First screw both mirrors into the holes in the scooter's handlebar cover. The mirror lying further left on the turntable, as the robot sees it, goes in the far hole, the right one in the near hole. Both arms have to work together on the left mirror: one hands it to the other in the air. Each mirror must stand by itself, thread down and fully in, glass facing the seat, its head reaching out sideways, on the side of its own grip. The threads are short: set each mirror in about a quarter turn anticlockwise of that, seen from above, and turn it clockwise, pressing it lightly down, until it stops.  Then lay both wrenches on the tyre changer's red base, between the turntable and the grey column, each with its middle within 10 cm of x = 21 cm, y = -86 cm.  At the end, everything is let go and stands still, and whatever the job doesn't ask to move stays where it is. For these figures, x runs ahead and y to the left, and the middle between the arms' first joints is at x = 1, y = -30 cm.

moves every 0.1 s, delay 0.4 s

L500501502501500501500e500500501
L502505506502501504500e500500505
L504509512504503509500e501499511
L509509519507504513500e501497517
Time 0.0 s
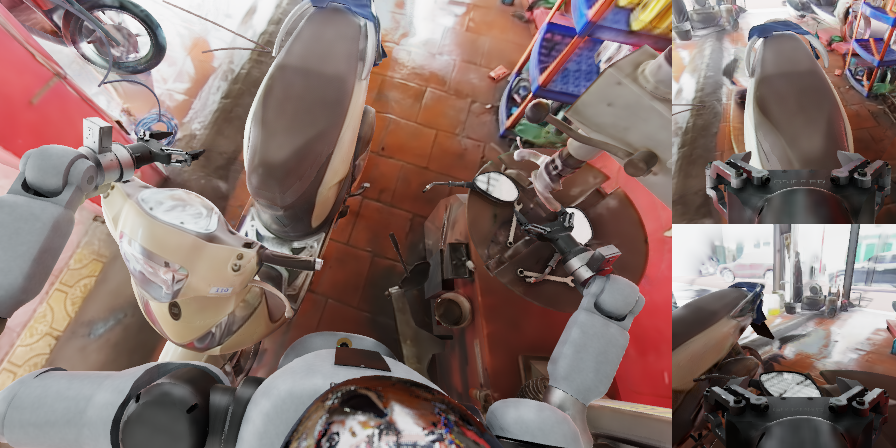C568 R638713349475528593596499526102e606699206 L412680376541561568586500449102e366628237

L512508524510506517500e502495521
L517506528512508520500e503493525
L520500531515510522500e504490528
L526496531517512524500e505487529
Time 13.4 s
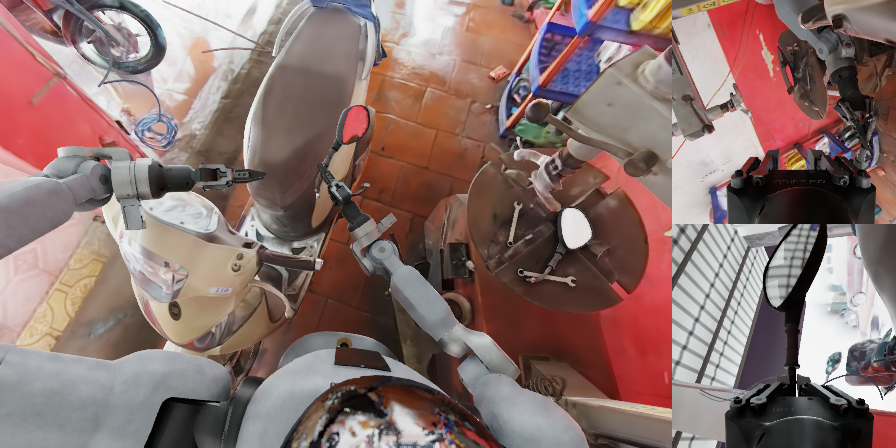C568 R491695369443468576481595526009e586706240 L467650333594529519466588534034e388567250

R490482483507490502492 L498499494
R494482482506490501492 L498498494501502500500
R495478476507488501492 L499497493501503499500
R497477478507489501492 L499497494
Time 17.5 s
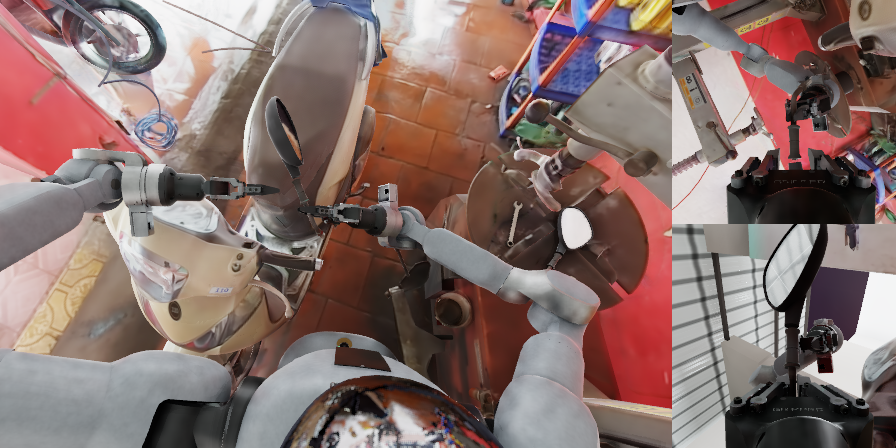C568 R484652317417444491444579524009e615674269 L476647324597525507475587542034e385570248

L512502499
L512502501
L512502499
L508501499500500500500
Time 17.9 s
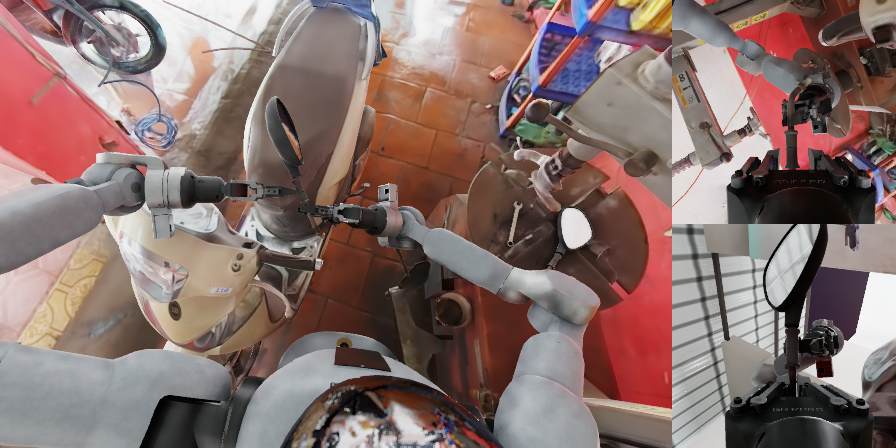C568 R484652317417444491444579524009e615674269 L484650324597525508474587542034e385572251

L507501500
L507501500
L506501500
L505500499
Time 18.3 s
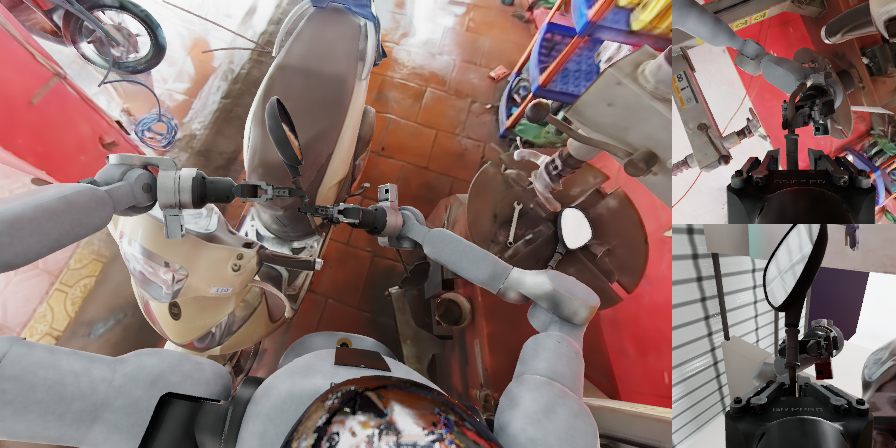C568 R484652317417444491444579524009e615674269 L488651324597525508474587541034e385573254

L505500500
L505500500
L505501500
L503500500500500500466
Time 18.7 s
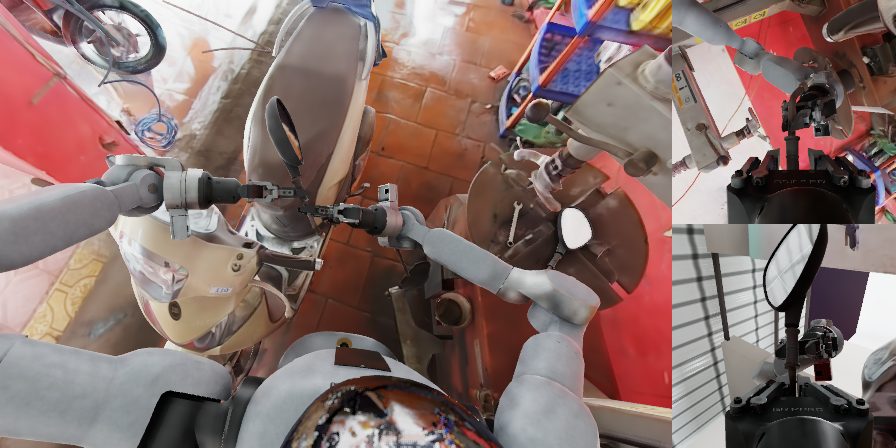C568 R484652317417444491444579524009e615674269 L490651324596525508474587541034e385573255

L502500499500500500466
L501499499500500500476
L500500500500500500481
L500500500500500500481
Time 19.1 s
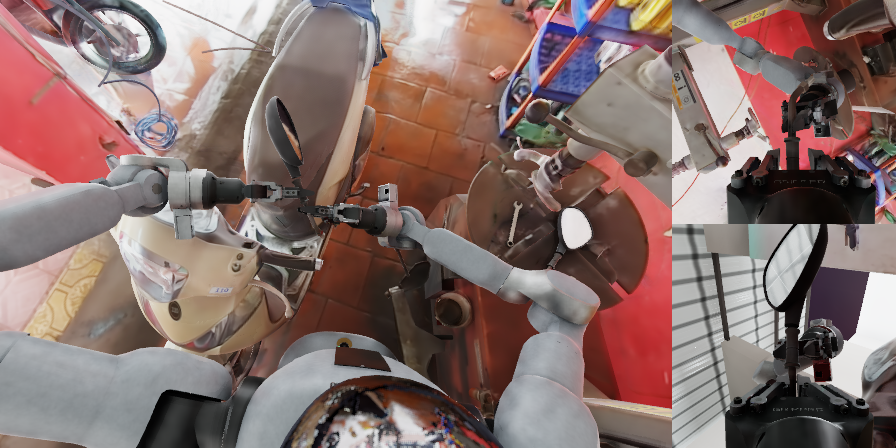C568 R484652317417444491444579524009e615674269 L492652325596525508474587541024e385574256

L500500500500500500481
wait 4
R499500500500500500521
R499500500500500500521
R499500500500500500517
R500503501500500499505
R500503501
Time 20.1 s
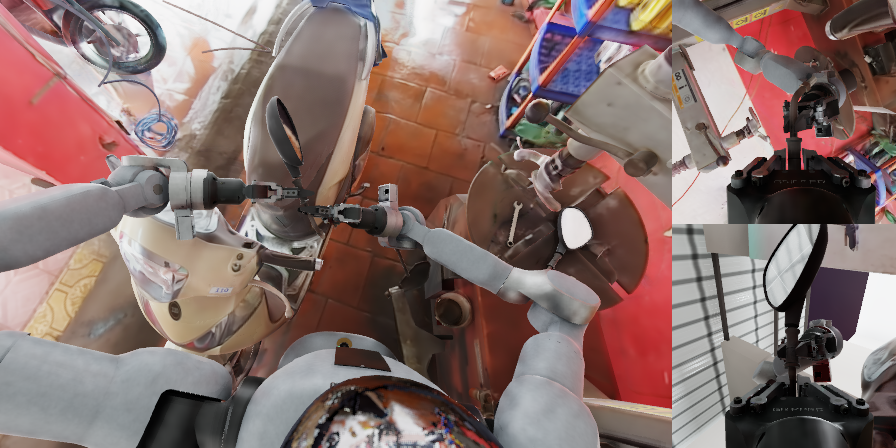C568 R484652317417444491444579524010e615674269 L492652325597525508474587541020e385574256

R500503501
R499502500
R507507501
R515511501
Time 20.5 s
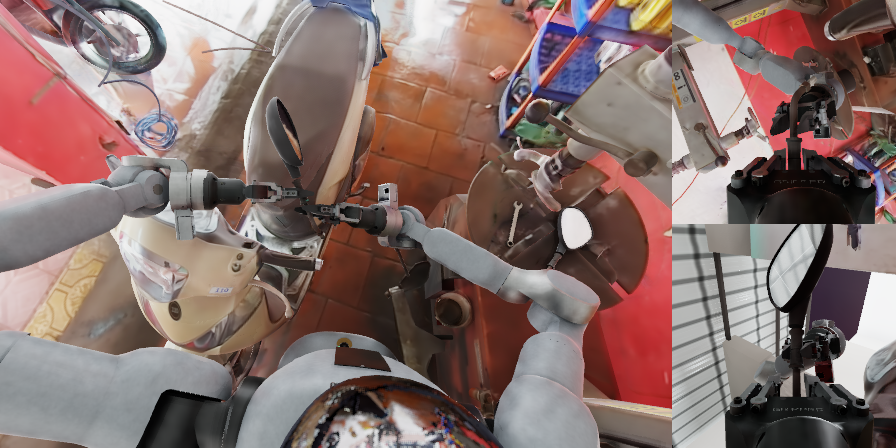C568 R484651317418444491444579525028e615674269 L492652325596525508474587541020e385574256

R522521503500505499500
R524528502500509498500e518495484
R521527500500508498500e517494485
R517527499500512497500 L496500502500498500490
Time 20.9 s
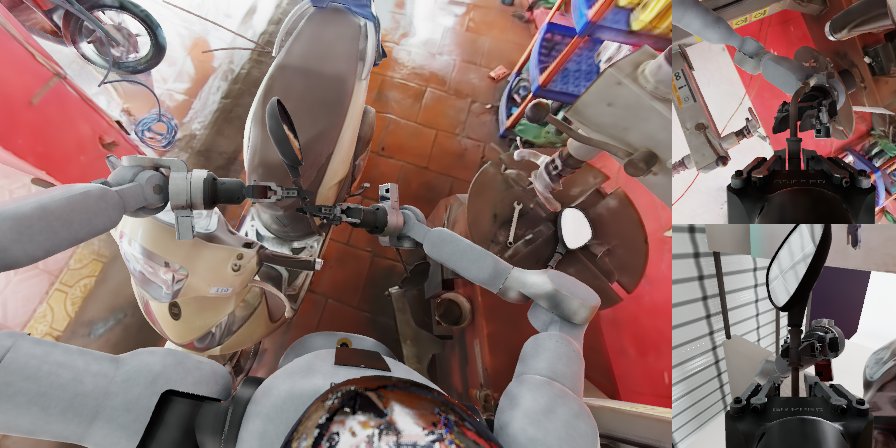C568 R486652317418444490443579525028e615674268 L492652324597525508474588541020e385574256

R516530499501517497500 L492500503499495501490
R511522496500511498500 L493499503499496501490
R509521496500511498500 L486497505499493502490
R511525498502516497500 L476498509497487502490
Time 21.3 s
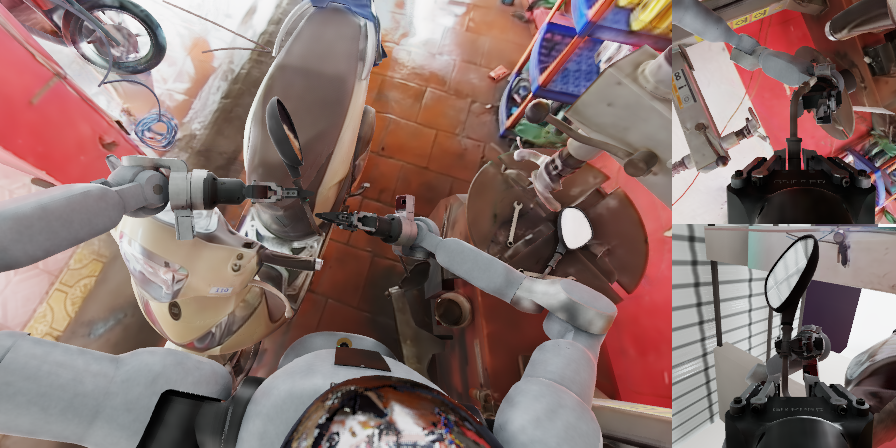C568 R494662318416446499449580532028e621672262 L492652324597525509474588541020e385574255

R515534495500519497500 L471498510496484503490
R515533495500519497500e505512464 L471499508496485503490
R514533495501519497500e501514465 L471498509497485503490
R514531497501519498500 L470499509496484503490
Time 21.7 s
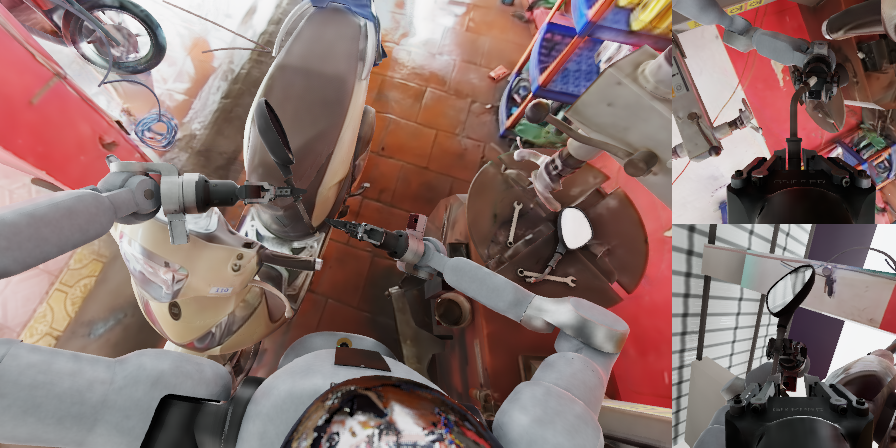C568 R500673318416450519461581544028e625675251 L485652327594527520467588534020e387569250

R515531496500519497500 L470498508496484503490
R516532495500519497500 L470498507496485502490
R518531495500519496500 L469498507496485502490
R518531495500519495500 L468499506496484503490
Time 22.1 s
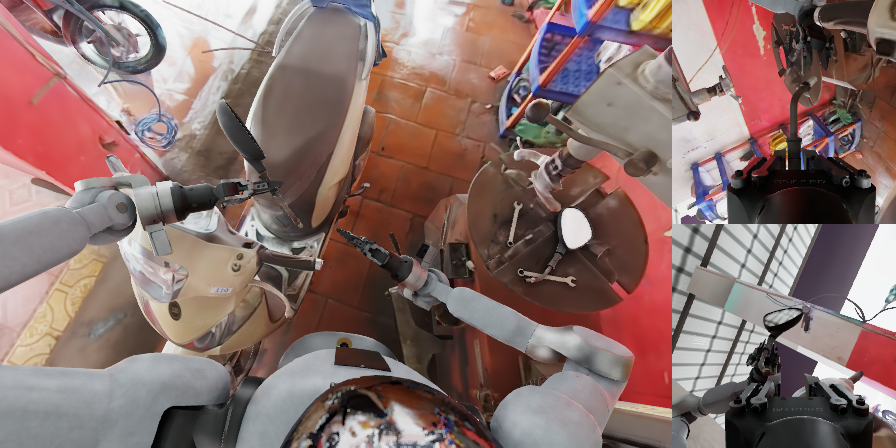C568 R506686317422452540478581554028e627679239 L473652331587533538458588520020e393561240

R521528494499519495500e494510467 L468499505497484503490
R523528494499519495500e493510463 L468499505497484502490
R527526493498519494500 L467498505496484502490
R528524493498518493500 L466498504496484503490
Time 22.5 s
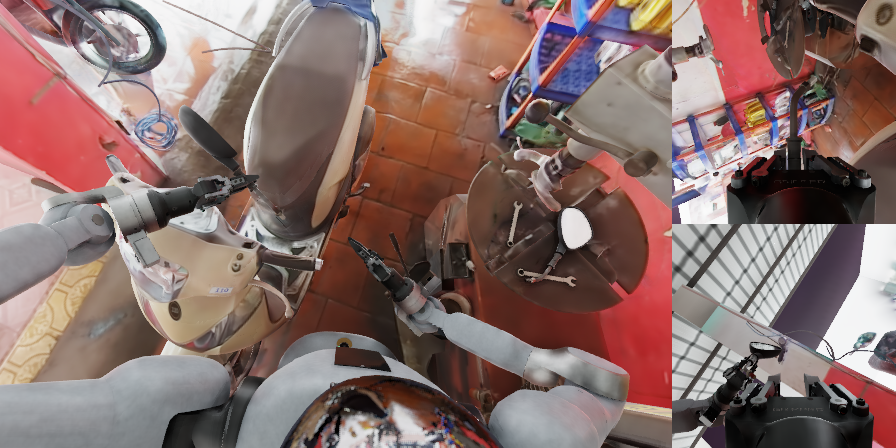C568 R513698316434456560499581559028e626683228 L460652334575538554452588504020e400554232

R531521491497517492500e498498462 L466498503497485503490
R532518492496516492500e491500445 L467498502497485502490
R523511495497511495500 L478498502498491501490
R525507495496510495500 L480498501498491501490
